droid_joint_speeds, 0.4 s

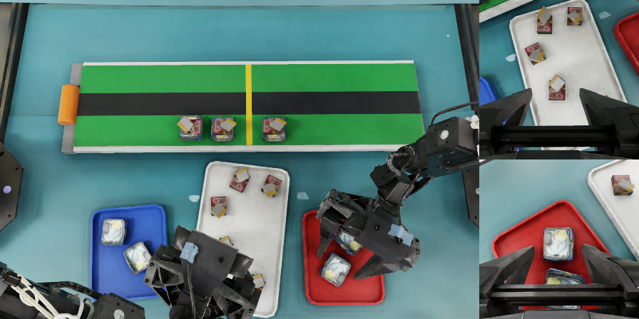R joints -5 11 57 95 41 -149, -109 -159 22, -62 39 -68, 53 85 0, 56. L joints -30 28 6 43 68 -117, -99 35 60, 58 -25 -77, -40 -92 -1, 60. Camera -133 0 685, 28 0 -96, 0 -100 0

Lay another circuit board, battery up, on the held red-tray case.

[0.01, -0.01, 0.01, 0.03, -0.01, -0.01, 0.74, 0.00, 0.01, 0.01, 0.00, -0.01, -0.01, 0.30]
